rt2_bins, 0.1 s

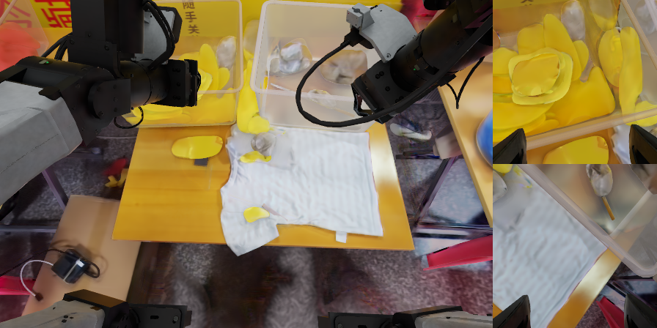R 337 -172 220, 34 6 -94, 59 -79 17, 64. L 393 150 194, 73 -14 -66, -16 -99 4, 68. Camera 48 9 551, 45 3 -89, 4 -100 -2

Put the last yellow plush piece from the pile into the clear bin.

0 128 128 128 128 128 128 87 120 126 120 128 126 133 98
